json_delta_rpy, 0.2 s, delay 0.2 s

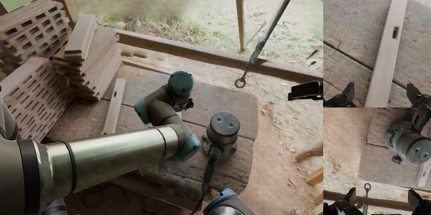R 369 -368 418, 47 -1 -88, 3 100 1, 87. L 507 -38 116, 31 -1 -95, 25 -96 10, 88. Camera 75 -2 761, 57 4 -82, 7 -100 0

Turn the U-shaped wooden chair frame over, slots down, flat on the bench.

{"left": {"position": {"x": 2.2, "y": -0.1, "z": -8.7}, "rotation": {"roll": 0.9, "pitch": 0.1, "yaw": -2.3}}}
